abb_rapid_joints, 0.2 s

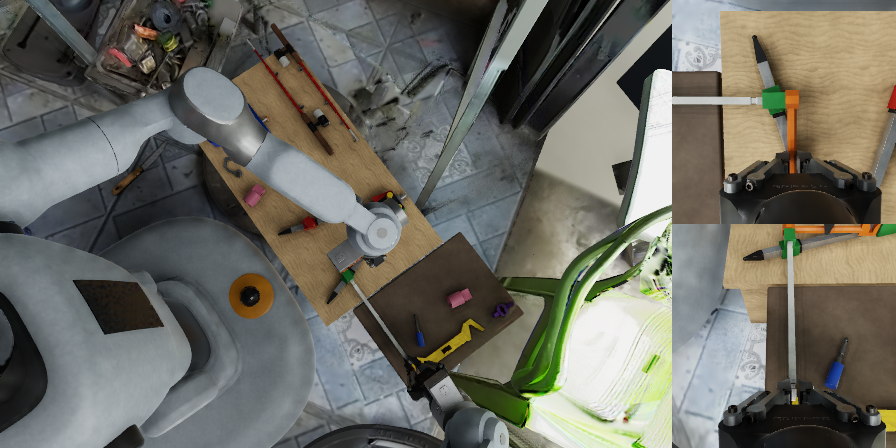R joints -25 30 -49 71 17 9 -50, 388 -309 194, 0 48 -87, 100 -1 0, 7. L joints 2 -86 72 -62 30 -22 64, 450 -62 193, 0 1 -100, 0 100 1, 9. Camera 279 -181 1424, 13 17 -98, 81 -58 0
T_ROB_R: MoveAbsJ [-24.5,29.7,-49.1,70.7,16.7,8.9,-49.9], vmax, fine, tool0;
T_ROB_R: g_MoveTo 7.5;
T_ROB_L: MoveAbsJ [2.2,-85.7,72.1,-62.1,30.4,-22.3,64.3], vmax, fine, tool0;
T_ROB_L: g_MoveTo 9.3;

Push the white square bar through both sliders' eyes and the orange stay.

T_ROB_R: MoveAbsJ [-24.6,29.8,-49.2,71.5,16.6,8.2,-49.5], vmax, fine, tool0;
T_ROB_R: g_MoveTo 0.0;
T_ROB_L: g_MoveTo 0.0;
